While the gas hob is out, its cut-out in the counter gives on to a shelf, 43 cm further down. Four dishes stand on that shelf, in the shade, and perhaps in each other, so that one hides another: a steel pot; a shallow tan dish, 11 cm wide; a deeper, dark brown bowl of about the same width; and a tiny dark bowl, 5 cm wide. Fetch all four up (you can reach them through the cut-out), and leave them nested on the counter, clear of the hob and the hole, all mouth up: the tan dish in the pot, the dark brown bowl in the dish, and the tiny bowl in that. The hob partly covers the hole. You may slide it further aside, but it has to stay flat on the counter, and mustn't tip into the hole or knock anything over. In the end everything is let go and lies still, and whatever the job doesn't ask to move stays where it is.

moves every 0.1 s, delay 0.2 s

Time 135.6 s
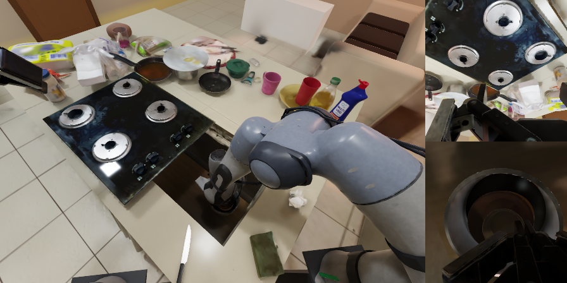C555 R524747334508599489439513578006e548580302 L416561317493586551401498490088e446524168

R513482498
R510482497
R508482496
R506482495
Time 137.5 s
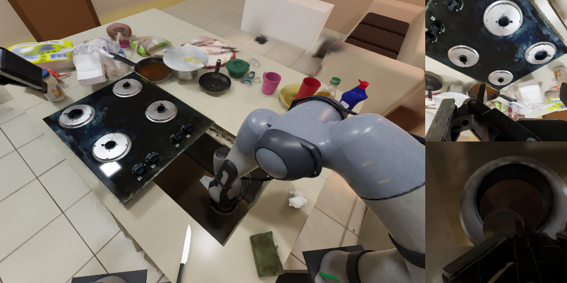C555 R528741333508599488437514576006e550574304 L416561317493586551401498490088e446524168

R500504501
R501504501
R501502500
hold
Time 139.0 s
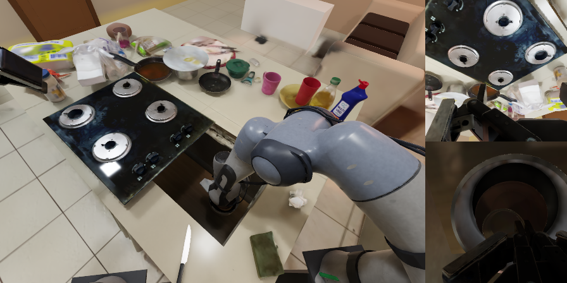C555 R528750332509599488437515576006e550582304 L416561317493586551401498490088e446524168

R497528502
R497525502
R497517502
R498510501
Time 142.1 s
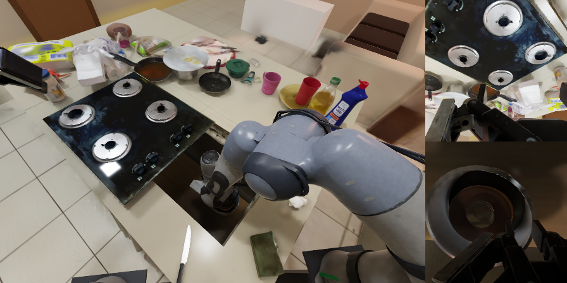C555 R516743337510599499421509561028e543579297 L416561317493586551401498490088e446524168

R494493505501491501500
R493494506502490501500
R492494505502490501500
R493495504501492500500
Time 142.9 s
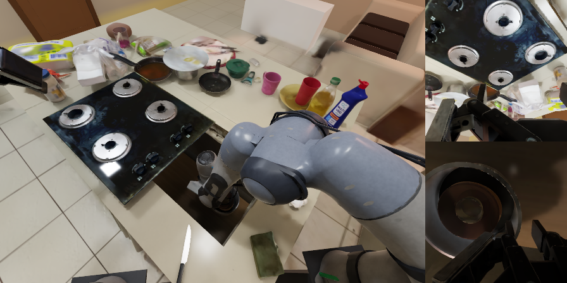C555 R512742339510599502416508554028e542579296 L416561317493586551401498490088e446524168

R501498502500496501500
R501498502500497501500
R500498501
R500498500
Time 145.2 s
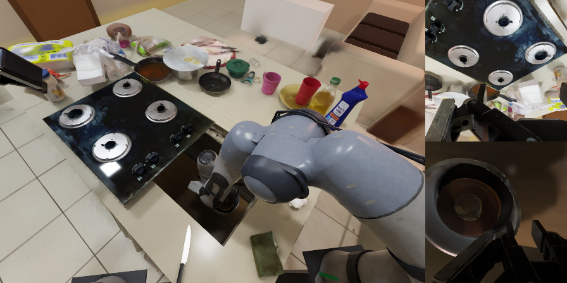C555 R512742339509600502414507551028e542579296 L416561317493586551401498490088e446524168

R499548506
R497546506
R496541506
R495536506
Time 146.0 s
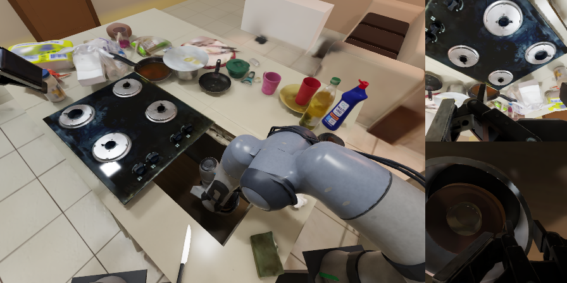C555 R514756339509600502414507551028e544592296 L416561317493586551401498490088e446524168

R497512503500500499472
R497512503500500499472
R496511503501500500472
R496508504501500501489
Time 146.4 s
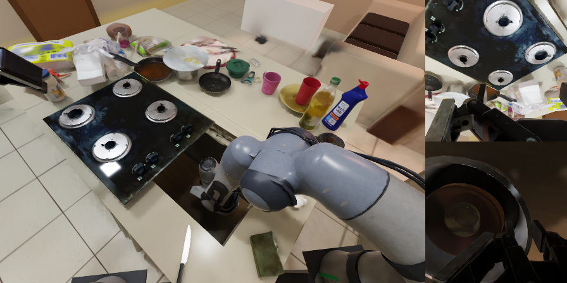C555 R514757339510599501414508551011e544594296 L416561317493586551401498490088e446524168

R497507502501500501491
R497507502501500501491
R497507502501500501491
R497507502
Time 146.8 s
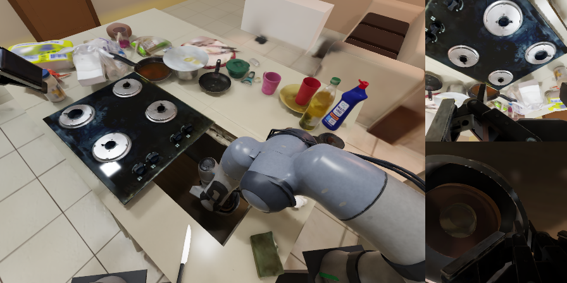C555 R514757340510599501414508551009e544594296 L416561317493586551401498490088e446524168

R497507502
R497507502
R497507502
R497500502
R497492502
R497486502
R498480502
R498480502
R498481502
R499481501
R499481501
R499481501
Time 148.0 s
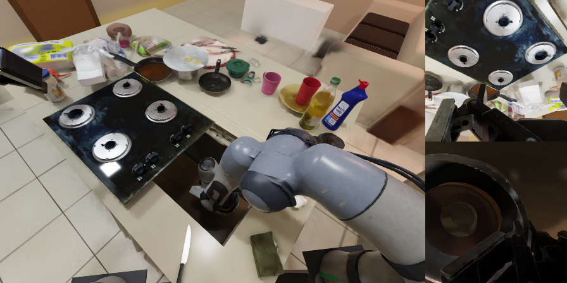C555 R513757340510600502414508551009e544594296 L416561317493586551401498490088e446524168

R499481501
R500483500
R503486498
R505492496
R506497495
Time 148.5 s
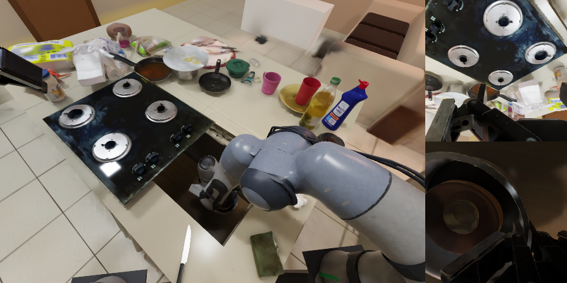C555 R512753341508600503414506551009e544591297 L416561317493586551401498490088e446524168

R504502496
R502504498
R499504500
R497503502
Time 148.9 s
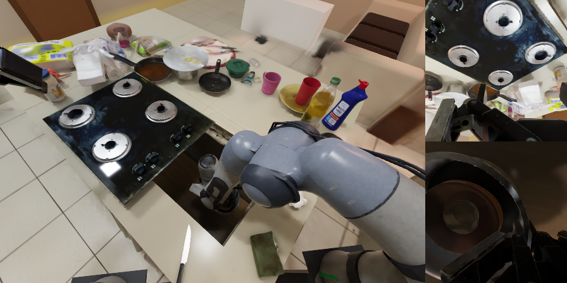C555 R513752340510600502415507551009e544588297 L416561317493586551401498490088e446524168

R497503502
R497503502
R498503502
R498503502
R499503503
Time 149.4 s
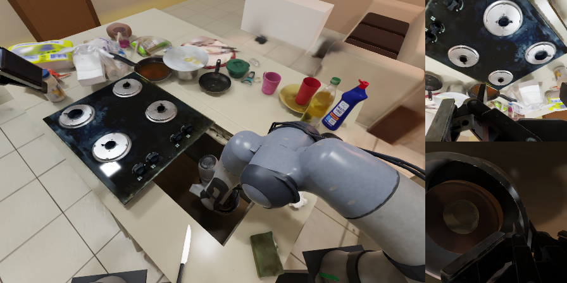C555 R513752339509600502414507551009e543588297 L416561317493586551401498490088e446524168

R499503503
R499503503
R500503502
R500503502
R501503501
R501502501
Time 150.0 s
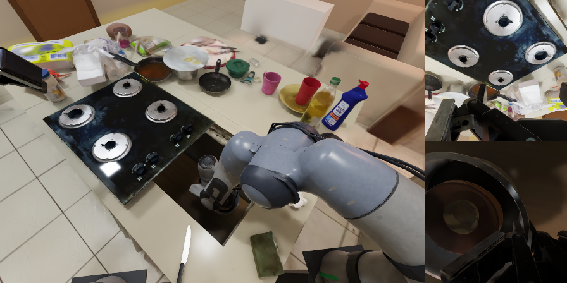C555 R513752340509600502414507551009e543589297 L416561317493586551401498490088e446524168

hold
hold
hold
hold
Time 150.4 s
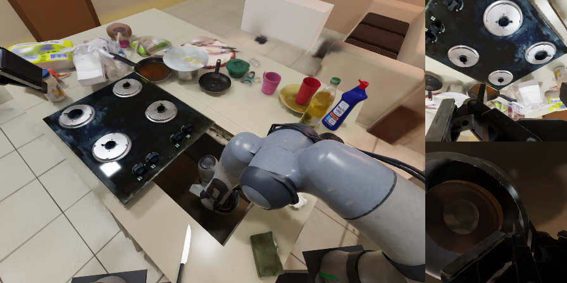C555 R513753340509600502414507551009e543590296 L416561317493586551401498490088e446524168

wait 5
R500486497
R499473495
R498450492
R499429488
R501412485
R505427485
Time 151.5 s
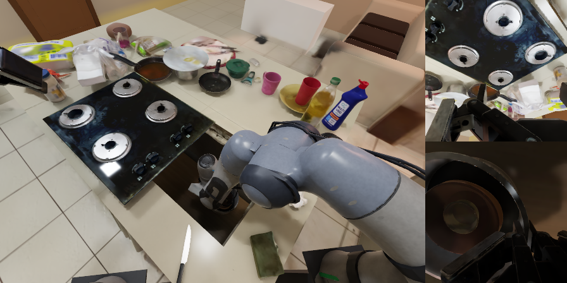C555 R511749341509600503414506551009e543585296 L416561317493586551401498490088e446524168

R508424483
R512423483
R512417484
R512410487
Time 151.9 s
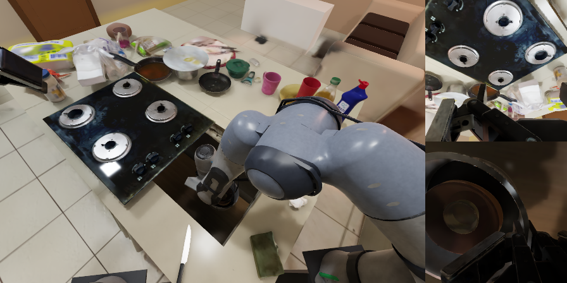C555 R509727340508600504414505550009e542564294 L416561317493586551401498490088e446524168

R511429488
R511427489
R512426491
R512419494
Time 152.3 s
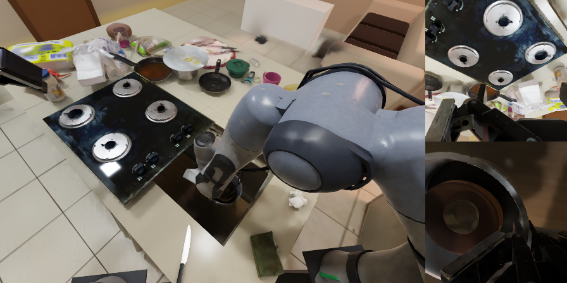C555 R509708339508600503414505551009e545548291 L416561317493586551401498490088e446524168

R511412496
R510431495
R510429494500498500491
R511428495
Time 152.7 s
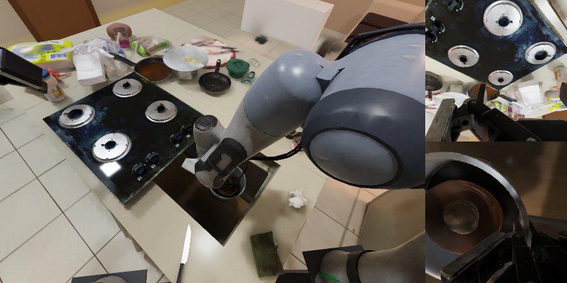C555 R509689340509600502415506553009e551533286 L416561317493586551401498490088e446524168

R511421497500497500491
R512413503501497500491
R513409508501497500491
R517414521501497500491
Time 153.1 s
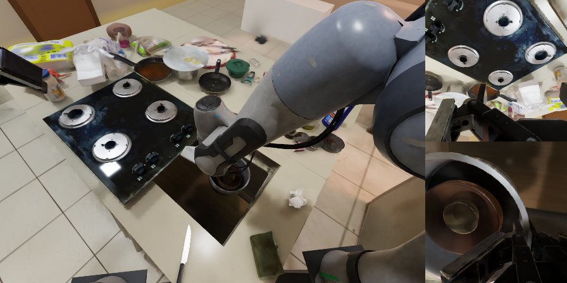C555 R510667341508600502416506553009e561519279 L416561317493586551401498490088e446524168

R521422532501497500491
R522442540501497500491
R521460546
R518474548
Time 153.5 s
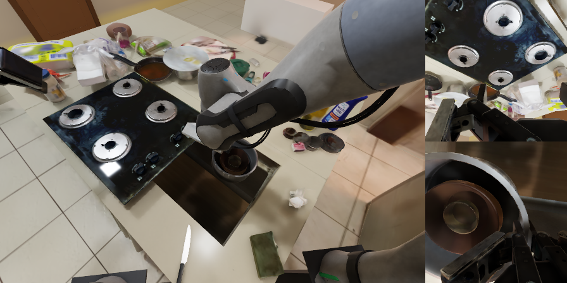C555 R514646347508600502415505553009e569511274 L416561317493586551401498490088e446524168

R511484538
R509491539
R507496542
R508499549
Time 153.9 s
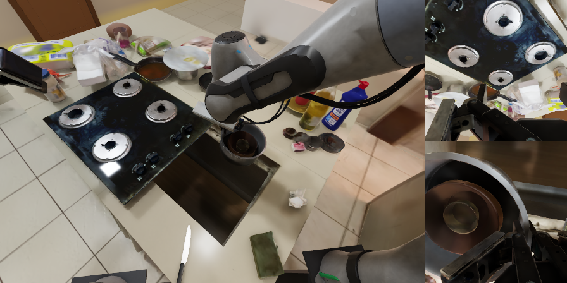C555 R520638358507600503415505553009e574509275 L416561317493586551401498490088e446524168

R506500543
R507501546
R507501547498499500491
R507500551
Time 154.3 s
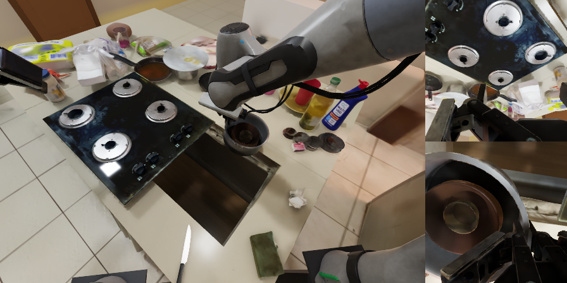C555 R525638369509600504415505552009e573512279 L416561317493586551401498490088e446524168

R504500544
R505500546
R505501547
R507501550
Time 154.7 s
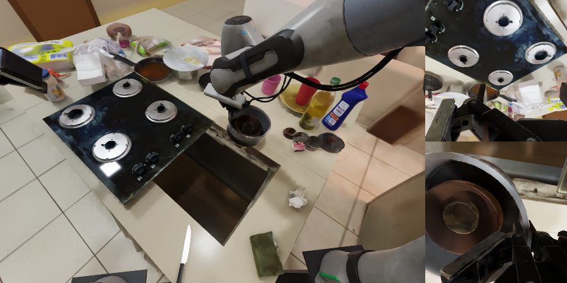C555 R529638382509600503415506552009e572517286 L416561317493586551401498490088e446524168

R505500543
R506501546499498500491
R507501548
R508502552
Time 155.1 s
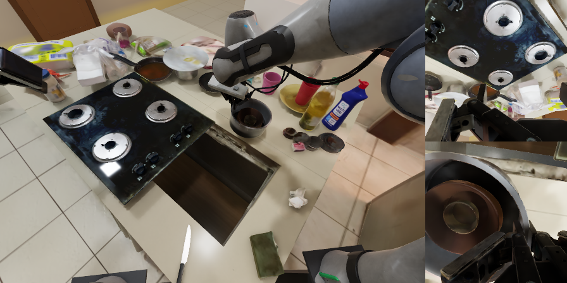C555 R532639391509600503415507552009e571522292 L416561317493586551401498490088e446524168

R505501544
R505511540
R503519536
R500525527
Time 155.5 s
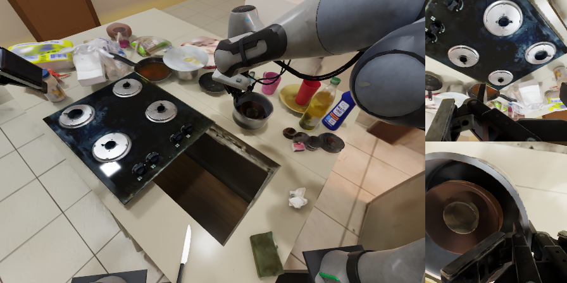C555 R537640404510599502415508552009e571529299 L416561317493586551401498490088e446524168

R498527520
R496525514
R495522512
R495512511
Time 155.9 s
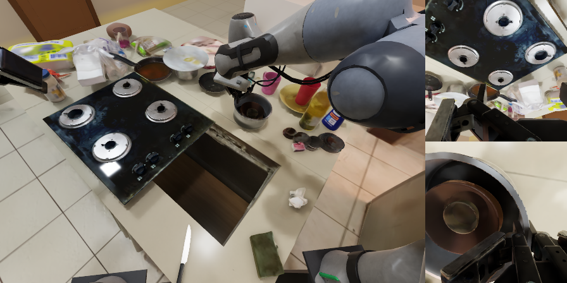C555 R538647407511599501415509552009e570535303 L416561317493586551401498490088e446524168

R495506511
R496505509
R496505509
R496505509501499502519
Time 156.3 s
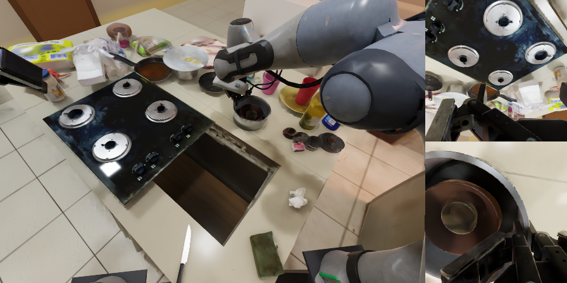C555 R538650408512599501415509551009e569538304 L416561317493586551401498490088e446524168

R496505509501499502519
R496505509501499502519
R497505507500499502510
R498505503
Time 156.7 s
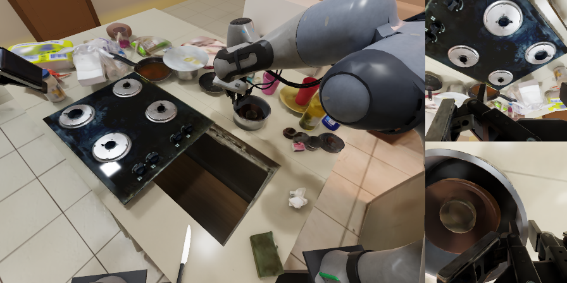C555 R537650410511599502414508551028e569538305 L416561317493586551401498490088e446524168

R499504501
hold
hold
R499498498
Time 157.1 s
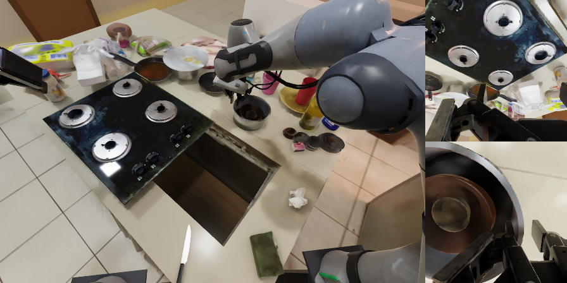C555 R537652411510600502414507551028e569540306 L416561317493586551401498490088e446524168

R500498498
R500498498
R500488499
R499477499
R499458499
R500441497
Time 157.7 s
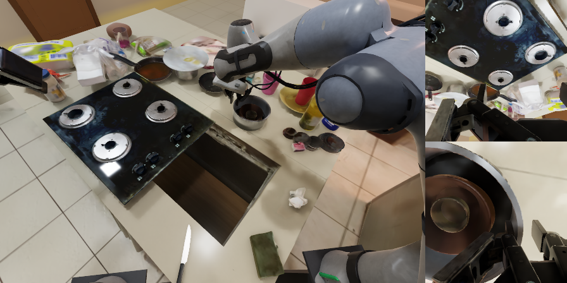C555 R536651411509600502414507550028e570539306 L416561317493586551401498490088e446524168

R502429495500501499540
R504424493499500499540
R506436492499500498540
R507450492499500498540
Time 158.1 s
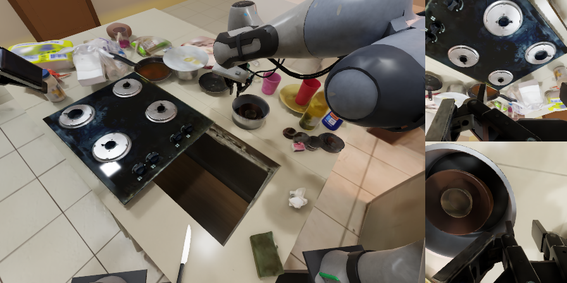C555 R535637413508600503414505551035e571536304 L416561317493586551401498490088e446524168

R508472493499500497532
R508488494499500497519
R508497494499500497507
R508500495499500497500
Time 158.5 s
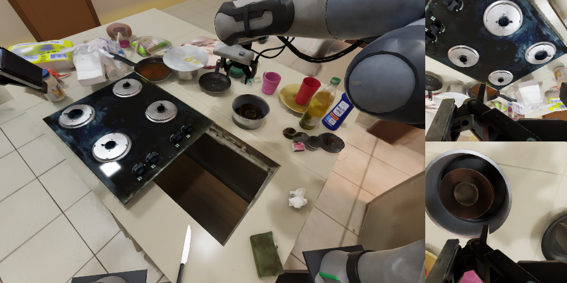C555 R534622412507600503414504551084e573530301 L416561317493586551401498490088e446524168

R508500495499500497500
R508500495499500497500
R508499496499500497500
R507499497
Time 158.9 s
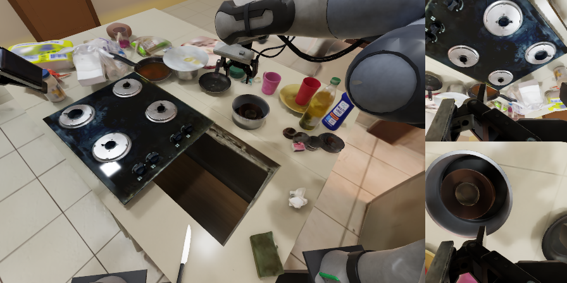C555 R535622412507600502414505551088e573530301 L416561317493586551401498490088e446524168

R505499498
R503498498
R501499498
R501499498
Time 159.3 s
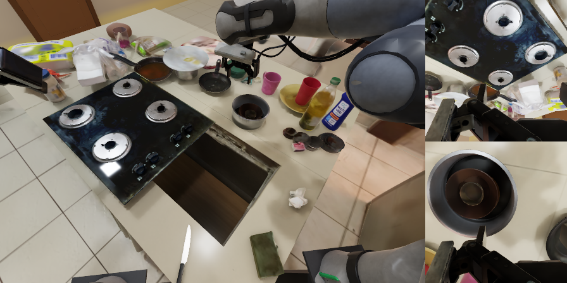C555 R536622411509600502414507551088e573530300 L416561317493586551401498490088e446524168

R501499498
R501498499
R501498499
hold
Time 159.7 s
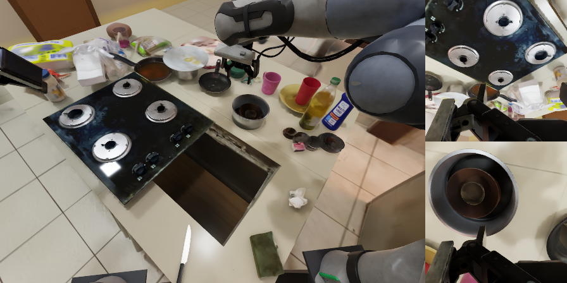C555 R536622411510600502414507550088e572530300 L416561317493586551401498490088e446524168

hold
hold
hold
hold
hold
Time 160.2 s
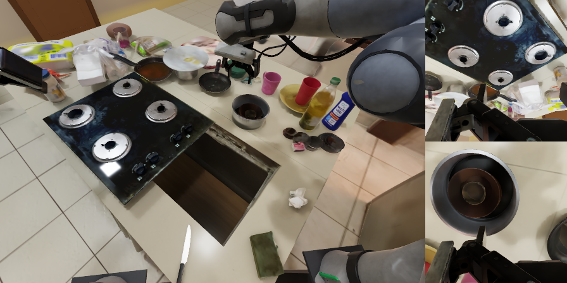C555 R537621410510600502414507550088e573529300 L416561317493586551401498490088e446524168

hold
hold
hold
hold
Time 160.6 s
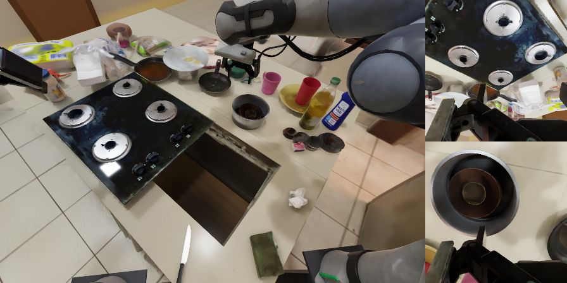C555 R537622410510600502414507550088e573529300 L416561317493586551401498490088e446524168

hold
hold
hold
hold
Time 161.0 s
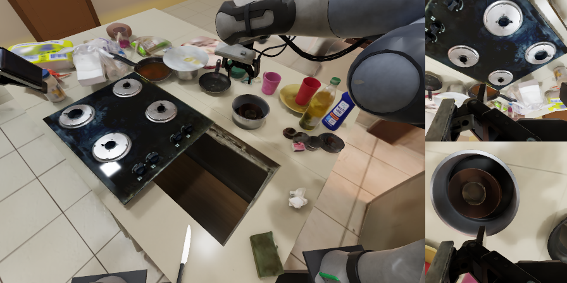C555 R537622410510600502414507551088e573529300 L416561317493586551401498490088e446524168

hold
hold
hold
hold
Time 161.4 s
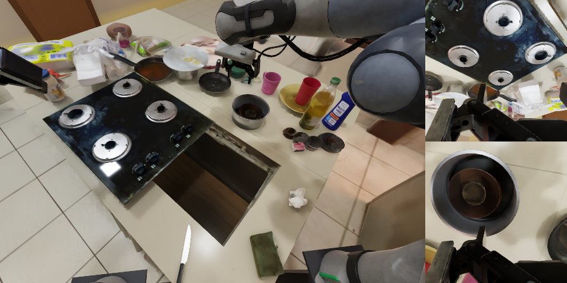C555 R537622410510600502414507551088e573529300 L416561317493586551401498490088e446524168

done
